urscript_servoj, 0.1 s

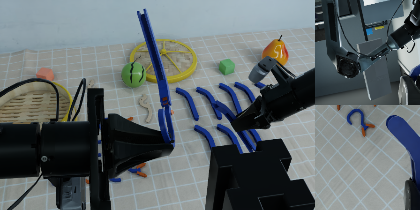R joints 2 82 -54 49 60 -64, 288 -154 165, 21 65 -73, 71 -62 -35, 11. L joints -22 53 -48 -80 67 -80, 115 38 353, 2 -99 -17, 97 -1 22, 7. Camera -111 76 647, 70 -11 -71, -16 -99 0
servoj([0.0275, 1.4388, -0.9397, 0.8514, 1.0422, -1.1137]) # right
rq_move(226) # right
servoj([-0.3851, 0.9188, -0.8319, -1.3976, 1.1641, -1.4020]) # left
rq_move(237) # left

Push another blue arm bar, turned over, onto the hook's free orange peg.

servoj([0.1457, 1.3494, -0.8443, 1.1962, 1.0634, -1.5775]) # right
rq_move(255) # right
rq_move(255) # left
